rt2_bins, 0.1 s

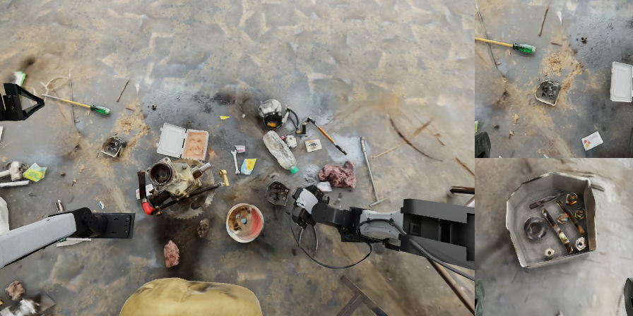R 86 -216 64, 31 52 -79, 86 -51 0, 98. L 274 485 440, 47 0 -88, 0 -100 0, 98. Camera 60 6 850, 24 0 -97, 2 -100 1

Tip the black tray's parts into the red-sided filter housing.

0 128 128 128 128 128 128 0 128 128 128 128 128 128 0
